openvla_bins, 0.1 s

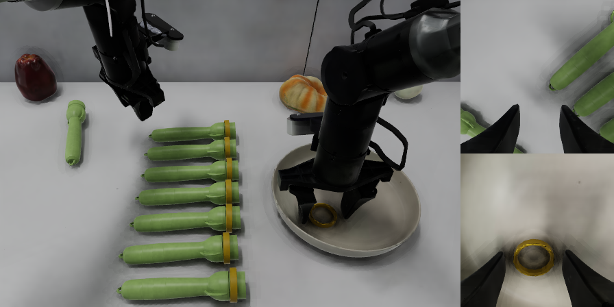R 133 80 515, 0 75 66, 99 -7 8, 53. L -151 -78 591, -2 56 83, 71 59 -38, 35. Camera 429, 1 -73 -68

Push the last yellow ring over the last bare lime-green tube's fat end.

128 128 128 128 128 128 135 121 127 128 128 119 117 92
